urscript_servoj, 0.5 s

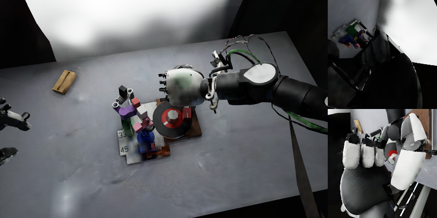R joints -25 -71 79 -99 30 -25, 533 -95 111, 16 -2 -99, -19 -98 -1, 28, tips 43 101 69, 46 47 74, 27 74 4, 40 74 -9, 51 73 -27. L joints 73 -33 72 17 -68 25, 414 314 191, -20 -64 -74, 79 -56 26, 40, tips 34 -106 71, 35 -39 73, 12 -75 5, 24 -77 -10, 38 -77 -26. Camera 224 18 640, 42 -7 -90, -16 -99 0
servoj([-0.4402, -1.2329, 1.3867, -1.7338, 0.5269, -0.4447]) # right
rq_move(180) # right
set_thumb([0.043, 0.101, 0.069]) # right
set_index([0.046, 0.047, 0.074]) # right
set_middle([0.027, 0.074, 0.004]) # right
set_ring([0.040, 0.074, -0.009]) # right
set_little([0.051, 0.073, -0.027]) # right
servoj([1.2738, -0.5792, 1.2502, 0.2882, -1.1810, 0.4407]) # left
rq_move(147) # left
set_thumb([0.034, -0.106, 0.071]) # left
set_index([0.035, -0.039, 0.073]) # left
set_middle([0.012, -0.075, 0.005]) # left
set_ring([0.024, -0.077, -0.010]) # left
set_little([0.038, -0.077, -0.026]) # left

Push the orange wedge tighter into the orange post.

servoj([-0.4411, -1.2368, 1.3869, -1.7337, 0.5258, -0.4447]) # right
rq_move(151) # right
set_thumb([0.043, 0.103, 0.069]) # right
set_index([0.046, 0.045, 0.074]) # right
rq_move(151) # left
set_thumb([0.034, -0.105, 0.071]) # left
